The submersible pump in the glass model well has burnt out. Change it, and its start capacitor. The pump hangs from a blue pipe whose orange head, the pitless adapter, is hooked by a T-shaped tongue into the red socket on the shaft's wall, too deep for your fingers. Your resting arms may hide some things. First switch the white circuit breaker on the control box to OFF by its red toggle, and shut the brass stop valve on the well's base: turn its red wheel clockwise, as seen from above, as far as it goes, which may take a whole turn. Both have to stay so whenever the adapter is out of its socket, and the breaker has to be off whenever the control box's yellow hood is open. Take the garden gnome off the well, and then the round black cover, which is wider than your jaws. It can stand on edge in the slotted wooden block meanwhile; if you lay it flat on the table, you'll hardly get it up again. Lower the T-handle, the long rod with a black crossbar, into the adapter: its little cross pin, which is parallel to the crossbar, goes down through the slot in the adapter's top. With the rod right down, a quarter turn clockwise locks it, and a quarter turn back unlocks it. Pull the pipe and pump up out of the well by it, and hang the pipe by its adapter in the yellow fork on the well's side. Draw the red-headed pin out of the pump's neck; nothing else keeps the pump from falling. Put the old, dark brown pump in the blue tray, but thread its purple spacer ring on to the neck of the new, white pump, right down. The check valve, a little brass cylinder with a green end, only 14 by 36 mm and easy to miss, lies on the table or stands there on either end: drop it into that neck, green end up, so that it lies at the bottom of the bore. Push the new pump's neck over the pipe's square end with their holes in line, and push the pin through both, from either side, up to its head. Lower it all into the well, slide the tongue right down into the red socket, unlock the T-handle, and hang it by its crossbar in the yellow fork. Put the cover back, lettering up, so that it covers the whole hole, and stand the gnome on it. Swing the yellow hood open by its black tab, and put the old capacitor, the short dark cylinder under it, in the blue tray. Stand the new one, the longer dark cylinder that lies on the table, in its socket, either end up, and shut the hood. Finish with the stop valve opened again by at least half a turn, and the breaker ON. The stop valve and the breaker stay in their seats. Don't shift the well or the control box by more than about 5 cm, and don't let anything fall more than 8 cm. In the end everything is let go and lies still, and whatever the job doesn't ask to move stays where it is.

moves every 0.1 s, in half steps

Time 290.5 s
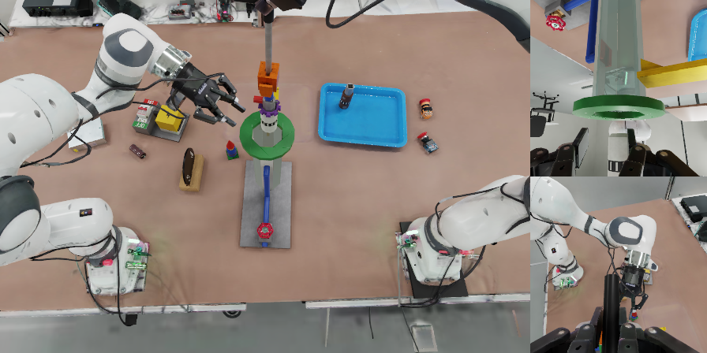C568 R497592360440579510516500599017e621613308 L481683367578547459546500589041e385613289

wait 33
R500514500500496500490
R498528500500492500490
R498542500500488500490
R500554502502486500490
R502560506504488500490
R506560508506488502490
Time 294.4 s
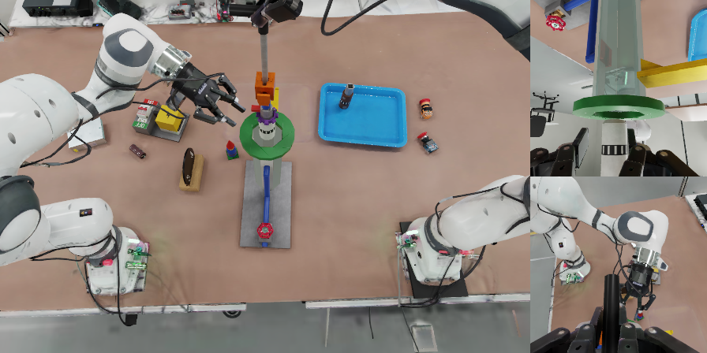C568 R495598359440580503508503600017e621613308 L481683367578547459546500589041e385613289

R512562504506492502490
R518566503506496502490
R522568503508500502490
R526566501508502502490
R526560501506502502490
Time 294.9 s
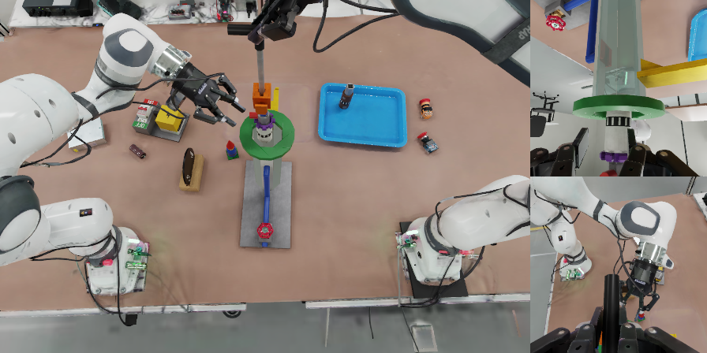C568 R493609360440580501505502600017e624612304 L481683367578547459546500589041e385613289

R528544501506502502490
R528536503506502502490
R526532503506502502490
R524530503506500504490
R522530503506500504490
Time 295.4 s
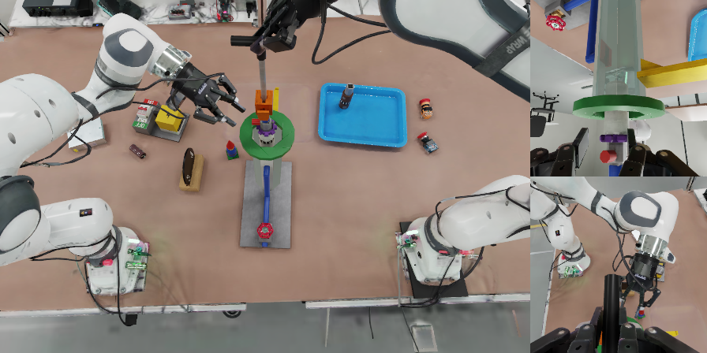C568 R494614360441580501505502600017e625612301 L481683367578547459546500589041e385613289

R522528503506500504490
R524528503506502504490
R524526501506502504490
R524520501506500504490
R524514501506500504490
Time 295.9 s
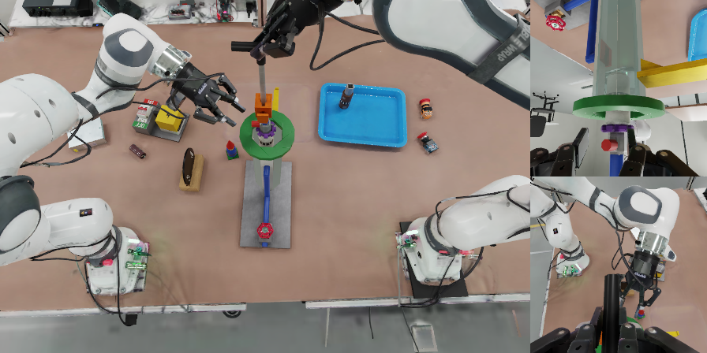C568 R494617360441580501505502600017e626612299 L481683367578547459546500589041e385613289

R524510501506500504490
R524506501506500504490
R522506501506500504490
R522506501506500504490
R522508501
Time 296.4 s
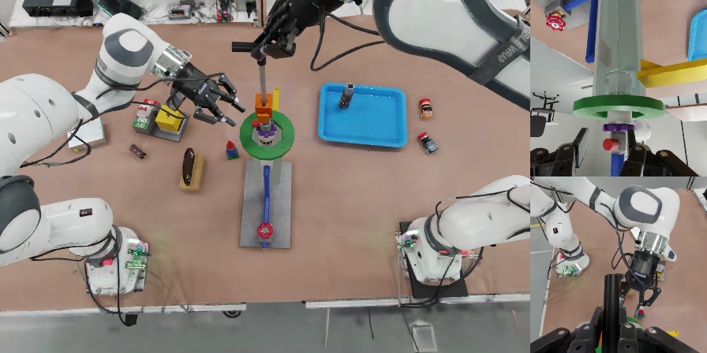C568 R494617360440580502505502600017e627612299 L481683367578547459546500589041e385613289

R522508501
R522508501
R522508501
R522506501
R522510499
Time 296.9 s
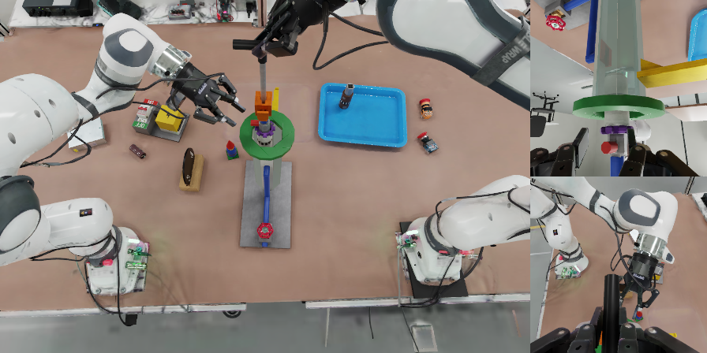C568 R495616361439579503505500600017e627612298 L481683367578547459546500589041e385613289

R518514497
R512518496
R508520498
R506520500
R506520500
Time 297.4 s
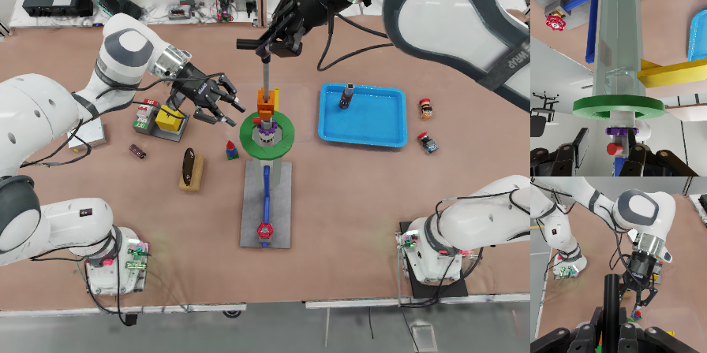C568 R496616360439579504505499600017e629612296 L481683367578547459546500589041e385613289

R506518498
R504516498
R504516498
R506516498
R506516498
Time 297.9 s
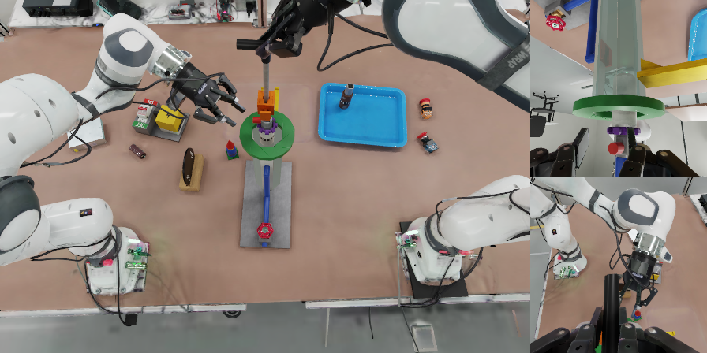C568 R496616360439579504505499600017e629612296 L481683367578547459546500589041e385613289

R506516498
R506516498
R506516498
R504516498
R504510498
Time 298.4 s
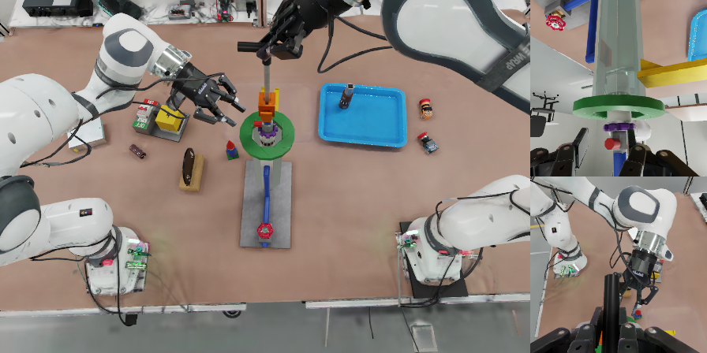C568 R496618360439579503505500600017e629612296 L481683367578547459546500589041e385613289

R502506500
hold
hold
hold
hold
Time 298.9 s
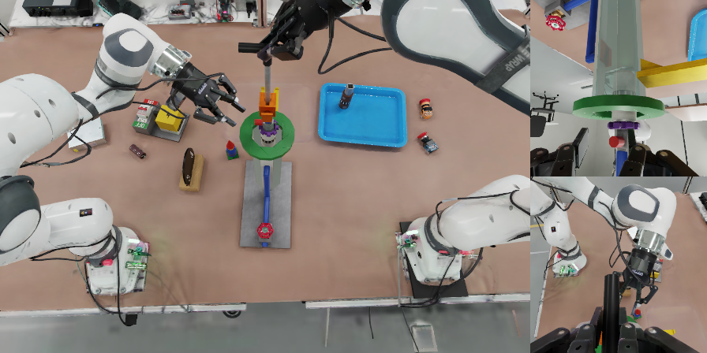C568 R497618361439579504505499600017e629612295 L481683367578547459546500589041e385613289

hold
hold
hold
hold
hold
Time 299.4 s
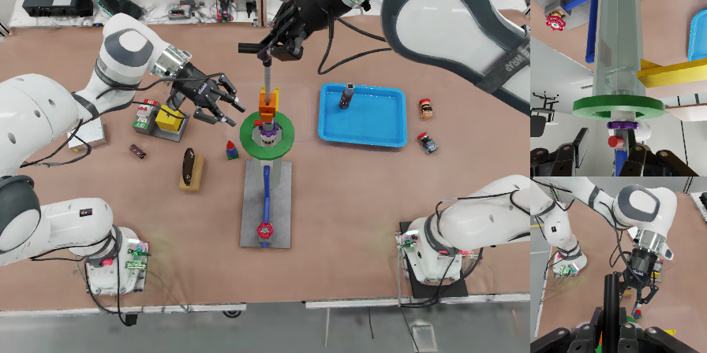C568 R497618360439579504505499600017e629612295 L481683367578547459546500589041e385613289

hold
hold
hold
hold
hold
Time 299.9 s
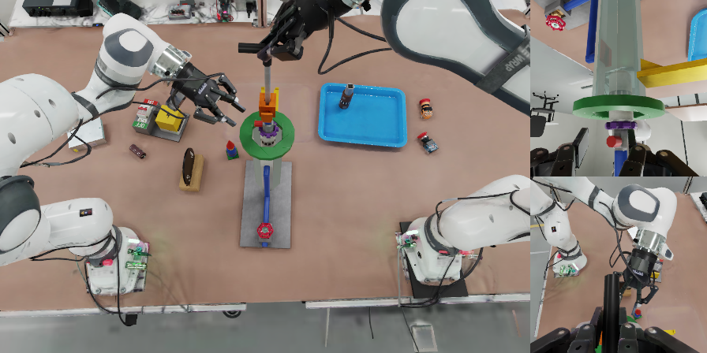C568 R497618360439579504505499600017e629612295 L481683367578547459546500589041e385613289

hold
hold
hold
hold
hold
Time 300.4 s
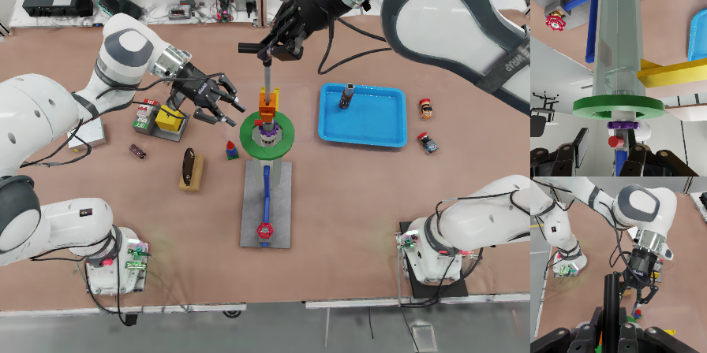C568 R497618360439579504505499600017e629612295 L481683367579547459546500589041e385613289

hold
hold
hold
hold
hold
